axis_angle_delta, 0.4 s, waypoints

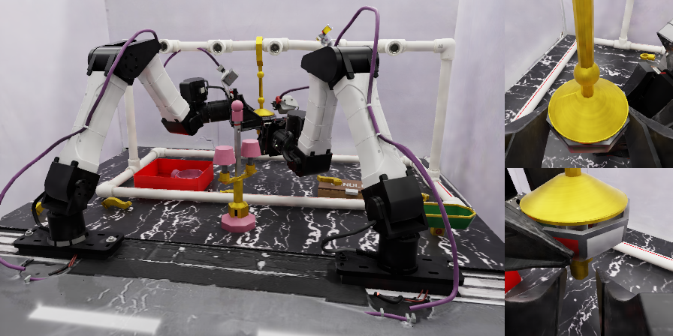R 451 -18 124, 82 55 14, 56 -83 0, 34. L 458 -7 186, 32 -94 11, -95 -33 -1, 76. Camera -589 -155 383, 94 15 -31, 16 -99 0

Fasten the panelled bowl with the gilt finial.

right position: 0.0 0.0 -0.3; rotation: -0.52 0.85 0.02 0.7; gripper: 3.4
left gripper: 6.2
